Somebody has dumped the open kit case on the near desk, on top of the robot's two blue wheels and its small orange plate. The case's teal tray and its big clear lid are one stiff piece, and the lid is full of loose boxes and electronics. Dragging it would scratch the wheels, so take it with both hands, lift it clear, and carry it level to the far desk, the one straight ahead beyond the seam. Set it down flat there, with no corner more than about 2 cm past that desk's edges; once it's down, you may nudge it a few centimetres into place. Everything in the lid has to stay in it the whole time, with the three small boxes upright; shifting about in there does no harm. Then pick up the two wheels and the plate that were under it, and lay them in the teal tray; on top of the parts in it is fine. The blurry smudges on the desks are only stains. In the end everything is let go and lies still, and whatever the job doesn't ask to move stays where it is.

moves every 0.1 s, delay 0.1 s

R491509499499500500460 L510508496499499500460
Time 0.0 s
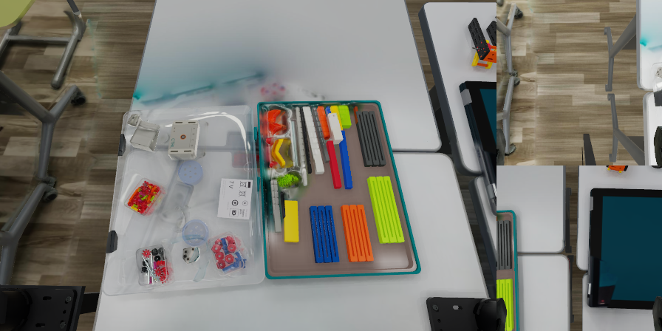C568 R612564305500589546600501498098 L390563309500587549600500500099

R483517499497499500460 L520515491497499500460
R475523497497500500460 L528520487497498500460
R474523497498501499469 L529519485498496500468
R474524495498503499481 L528520484498494500480
R484515497499504499500 L517513490499493500495
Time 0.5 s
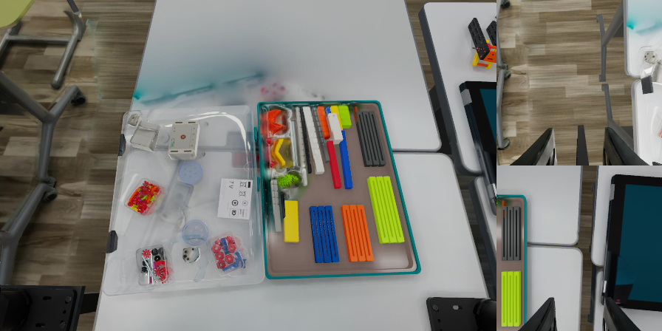C568 R602574305497591541600502504031 L401572305502590544600499497031

R485516497499505499500 L517514491499493500500
R481518498499504499500 L521516490499493501500
R475524496498503499500 L527521486497494500500
R484516498499504499500 L516513491499493500500
R485515498499505499500 L516513491499493500500
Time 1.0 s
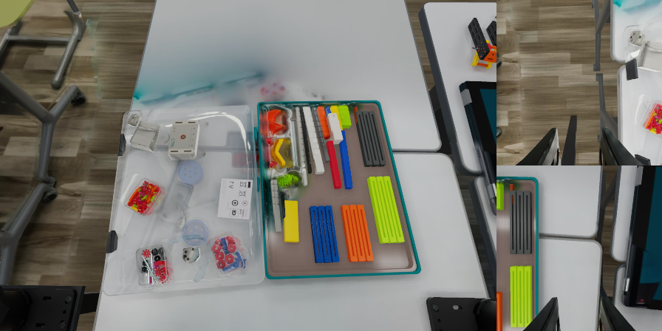C568 R592584303497593536600502505028 L412580300501592538600500499029

R481518499499504499500 L521515490500493500500
R475524498498503499500 L527520487498494500500
R484518499498504499500 L517514492499493500500
R484520500498504499500 L517515493499493500500
R481523501498504499500 L522519492499493500500
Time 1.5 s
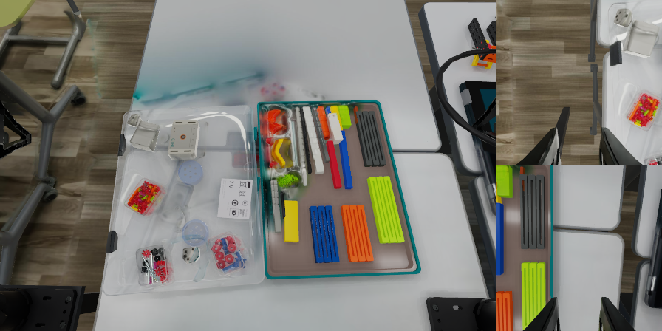C568 R583592302497595533600501505028 L422587295500594535600500502029

R476529499496502499500 L528525488497494501500
R484521499497503499500 L518518493498494501500
R487522499498504499500 L515519495499493500500
R488523501500503499500 L514521495500494500500
R488526500499503499500 L515524493499495501500
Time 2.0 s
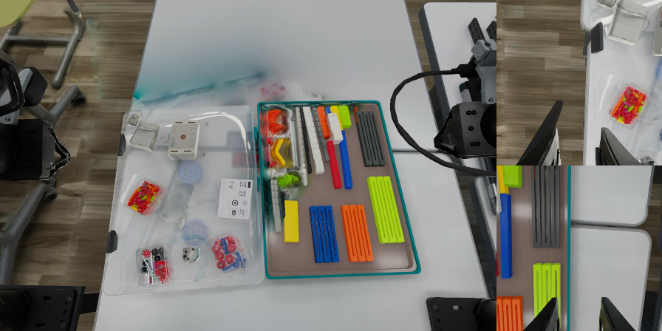C568 R575602302497596529600501505028 L431596291499595532600500504029

R490523499498503498500 L512521494498496501500
R492517500499503498500 L509515497499496501500
R496514501 L505513499500497501500
R499512502 L502513500
R501511501 L500512500
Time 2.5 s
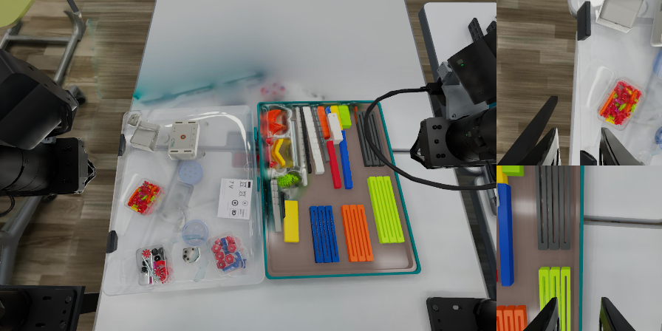C568 R571610301498596526600501504028 L436604289498596529600500507029

R500510501 L500510500
R500509501 L500509501
R500509502 L500509501
R500509502 L499510500
R500507501 L499507500
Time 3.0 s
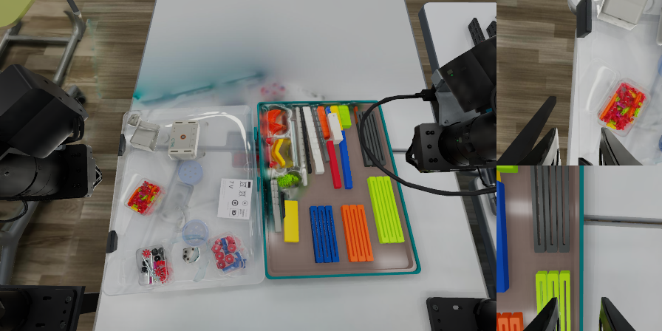C568 R570614301498596526600501503028 L437608288498596529600499508029

R500504501 L499504501
R500502502
R500501502
R501501502
R501501502
R501501502
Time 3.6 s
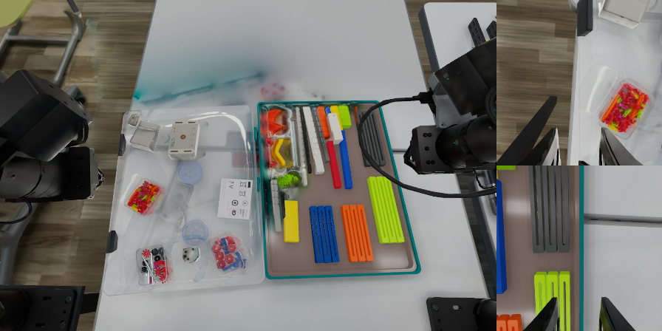C568 R570615301498597526600501503028 L437609288498596529600500508029

R501501502
R501501502
hold
hold
hold
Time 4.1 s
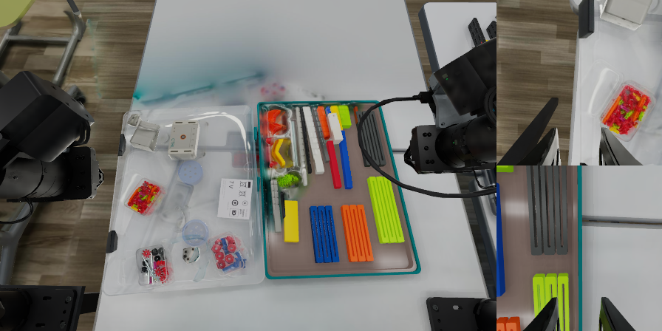C568 R571615301499596527600500503028 L436609289497595530600501509029

hold
hold
R500513502 L500515502
R500526503 L500529504
R502529501 L497531502
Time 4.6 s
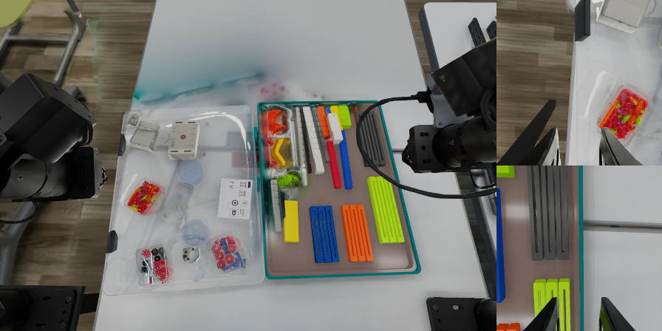C568 R570617302499596529600500502028 L437612290498595531600499509029

R503526499 L495529500
R502520501 L497525501
R502518500 L496523501
R502515499 L496519501
R502513500 L496515501
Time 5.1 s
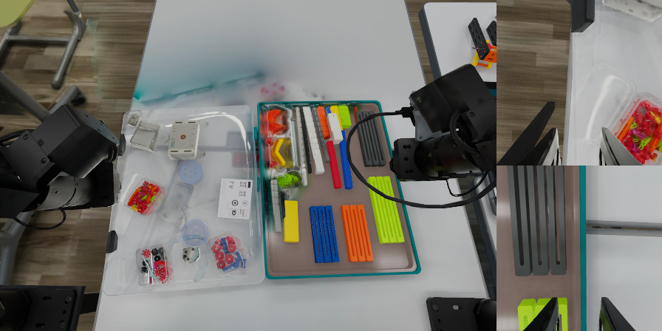C568 R570628303500596528600500502028 L437624290497595530600500508029

R502511500 L496512501
R502511500 L496510501
R502510499 L497509501
R501509500 L497509501
R501505500 L497506501
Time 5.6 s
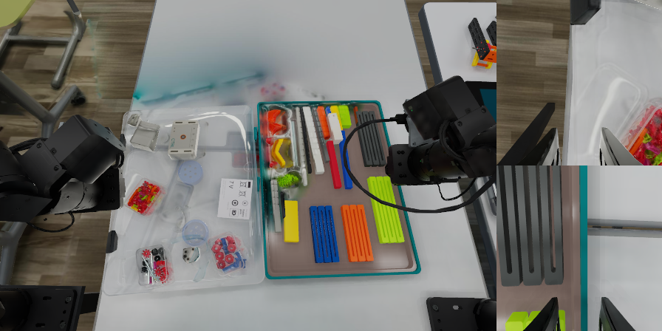C568 R570633302500596528600500502028 L437629290497595530600500508029

R501505500 L497505501
R501505500 L497506502
R502505500 L497505501
R503505499 L497503501
R503505498 L497500502
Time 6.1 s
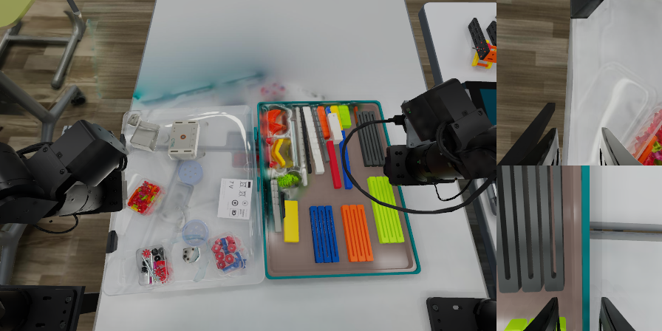C568 R570634303499596529600500502028 L437631290497595530600501508029

R503505497 L498500502
R503505497 L498500502
R503505497 L498500502
R503504497 L498500502
R503505497 L498500502
R503504497 L498500502
R503504497
R502504497
R503504497
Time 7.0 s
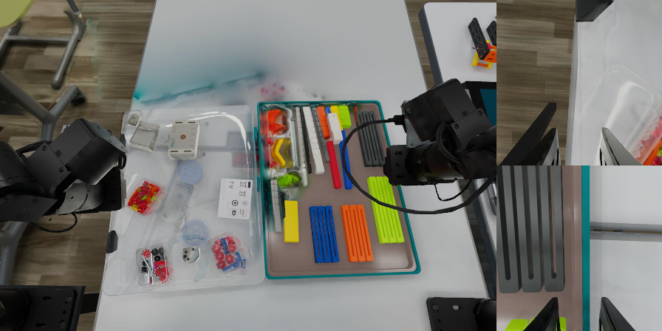C568 R570634303499596529600500502028 L436632290496595530600501508029

R503504497
R503504497
R502504497499500500472 L501499500501500499471
R502504497499499500472 L501499500501500499471
R502504496498499500492 L500500499500500500491
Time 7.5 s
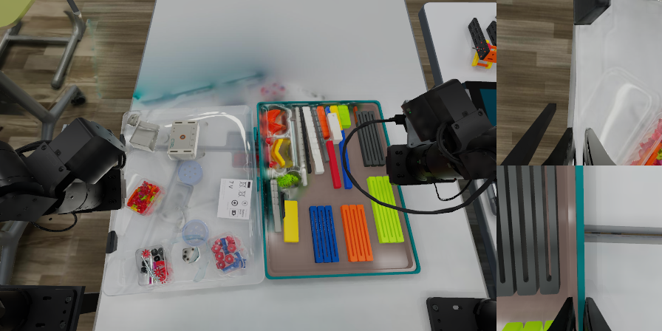C568 R571634304501595530600499502006 L436631290497595530600501508006

R499504496497499501500
R499504495497499501500
R499504496498499501500
R499491502500499502498 L500493505502500500498
R499478508502499502498 L500486512504500500498
R498464511 L500479514504500500498
R497449515502499502498 L502471516505500499498
R499444527506499502498 L504463527506499500498
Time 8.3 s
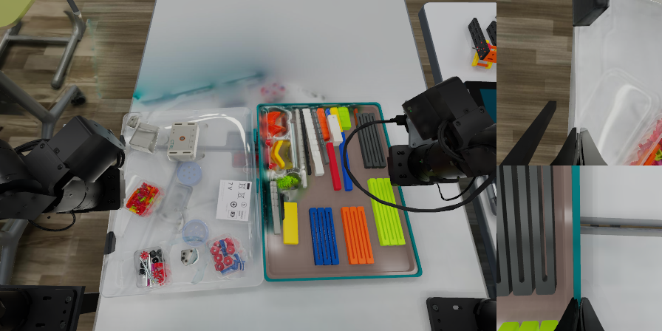C568 R571632302501597525600498502003 L436631289497596527600501507002

R500443541510500503498 L505457541510499500498
R503453552512500503498 L506463554511499500498
R503463557511499502498 L506472558510499500498
R503471554510499502498 L507479556509500500498
R504472554510499502498 L508481556509500500498
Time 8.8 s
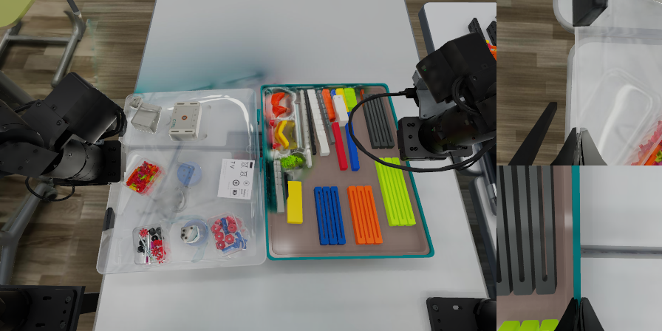C568 R573625311501597522600498501003 L438626300497597526600501506002

R505470557510500502498 L508479559509500500498
R505469559511500502498 L508478560510500500498
R505468560511500502498 L509477561510500499498
R505467558511500502498 L509477561510500499498
R505467557510500502498 L509477560510500499498
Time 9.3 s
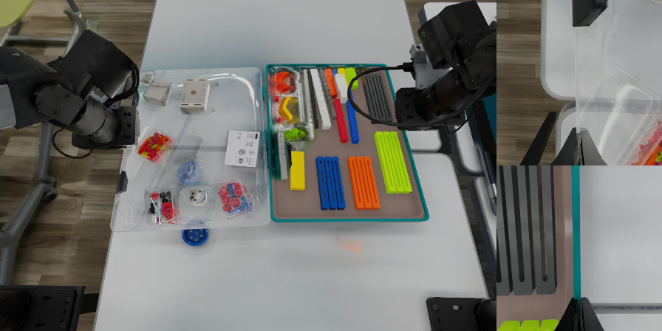C568 R575627326502598522600498499003 L440627317497597525600502504002

R505467557510500502498 L510477560509500499498
R505467557509500502498 L510476560509500499498
R505467556509500502498 L510475560509500499498
R505466556510500502498 L510474560509500499498
R505465556510500503498 L510473560509500499498
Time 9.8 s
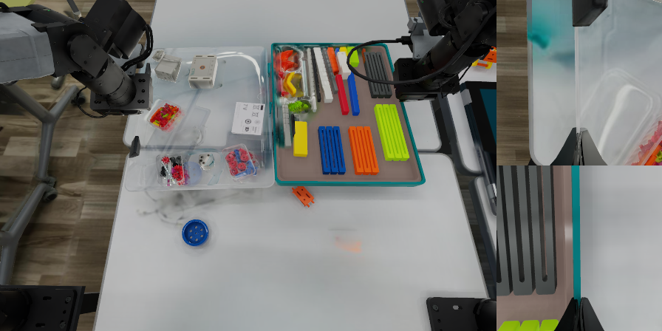C568 R578628342502598520600498498003 L443629335498597524600501503002

R505465555510500502498 L510473559509500499498
R505464555510500502498 L510473559509500499498
R505463555510500502498 L510473560509500499498
R504463555510500502498 L510473558509500499498
R504468552511500502498 L510479555510500499498
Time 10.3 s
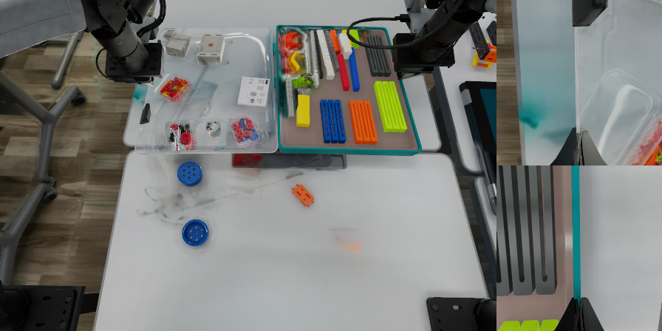C568 R581629357503598518600498496003 L446630353498598521600502501002

R503474548511500502498 L509484551510500499498
R501472536511500502498 L507482538510499499498
R499480524510499502498 L506489524509499499498
R498486517509499502498 L504494515508499499498
R497489515508499502498 L503497513507499499498
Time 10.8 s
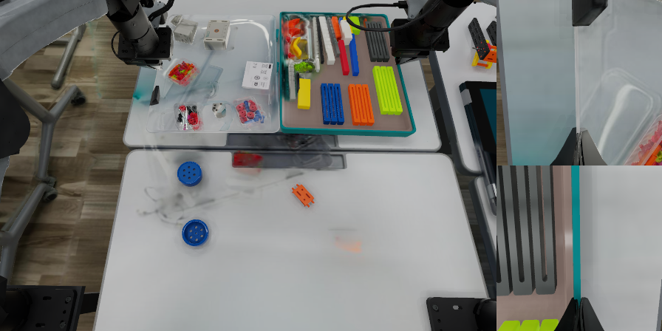C568 R583632368503598521600498495003 L448633365499597524600501500002

R498492510506499502498 L503500508505499499498
R498495507505499502498 L503501505503499499498
R497495505504499503498 L502500503
R497495502502499502498 L503500501
R497495501502499502498 L503500500
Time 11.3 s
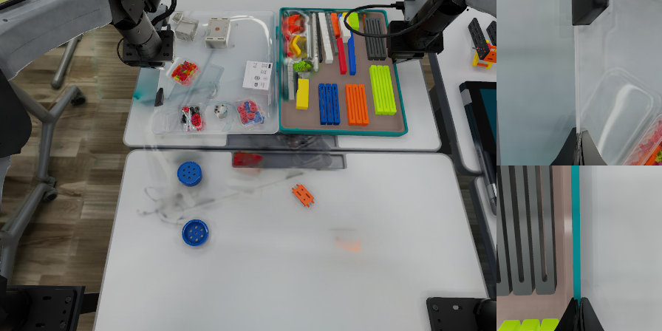C568 R583634371503597525600498495003 L448637368499596528600501500002

R498497501 L503501500
R498501501 L503502500
R498503501 L503503500
R498506501 L503506499
R498506501 L503506499
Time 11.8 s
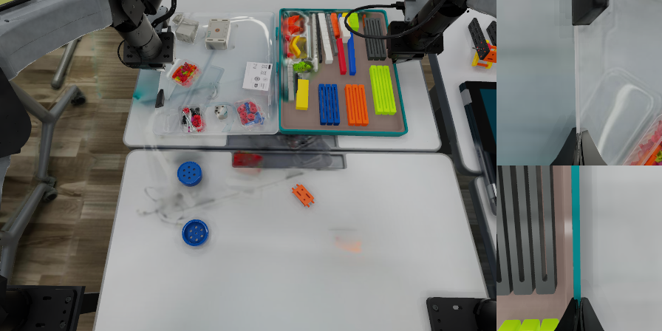C568 R583634371503596527600498495003 L448638368500596528600500500002

R497505500 L503506499
R497505500 L502506499
R497505500 L502506499
R498505501 L503505499
R498505501 L503506499
R498505501 L502506499
R498505501 L502506499
R498505501 L503506499
R498506501 L503506499
R497505501 L503506499
R497505501 L502505499
R498505501 L502506499
R498505501 L501506500
R498503501499499502525 L501503500500499501524
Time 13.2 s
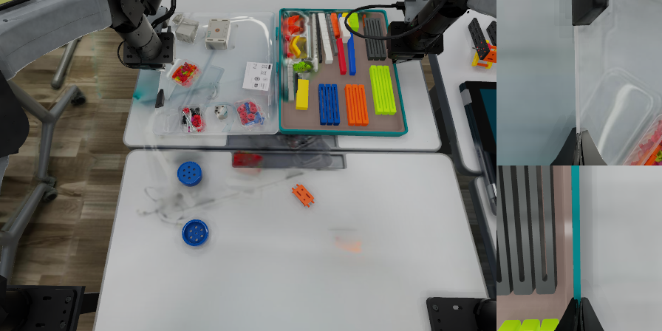C568 R583634371503596527600498495003 L448638368500596529600500500002

R498501501499499502525 L501501500500499501524
R497501501499499502515 L501501499500499501516
R496501501499499503500
R496488500 L501489498
R496476499 L500477497
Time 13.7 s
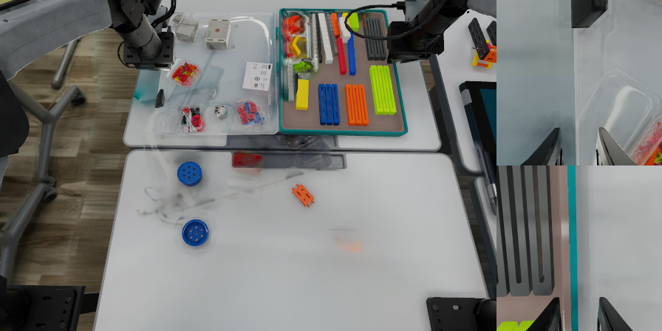C568 R584634371504596527600497495026 L448638368500596529600500500025

R492455497501498503540 L501455497
R487436500505498503540 L503433501504499500500
R477441494507494504536 L499428502508499498500
R467447490510490505519 L495434497509499498500
R461456481510486505509 L489441488506499498500
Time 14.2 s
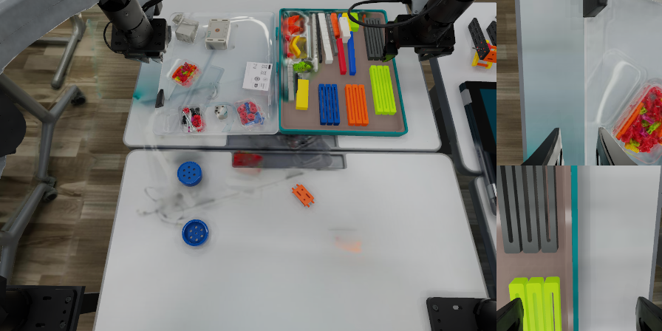C568 R582626366504598522600497497079 L447626365498597525600501501025

R459467475507485505500 L481452479504499499500
R461476472505485505500 L475464473504499499500
R461480472505486505500 L470472472503500500500
R472480481505490505500 L477477481
R471478482505490505500 L479477482503501499500
